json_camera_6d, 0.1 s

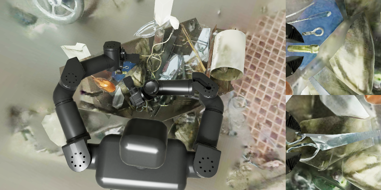R -24 41 1225, 2 17 99, 88 -47 6, 39. L -143 -158 1298, 0 30 95, -5 95 -30, 27. Camera 1254, 1 -30 -95
{"right": {"position": [-0.024, 0.041, 1.225], "rotation": [-0.475, -0.866, 0.155, 0.880, -0.470, 0.065], "gripper": 0.039}, "left": {"position": [-0.143, -0.158, 1.298], "rotation": [0.999, 0.048, -0.010, -0.049, 0.951, -0.304], "gripper": 0.027}}

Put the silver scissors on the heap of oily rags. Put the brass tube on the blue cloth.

{"right": {"position": [-0.003, 0.034, 1.181], "rotation": [-0.477, -0.867, 0.144, 0.879, -0.473, 0.063], "gripper": 0.039}, "left": {"position": [-0.138, -0.171, 1.256], "rotation": [0.999, 0.044, -0.011, -0.045, 0.953, -0.301], "gripper": 0.027}}
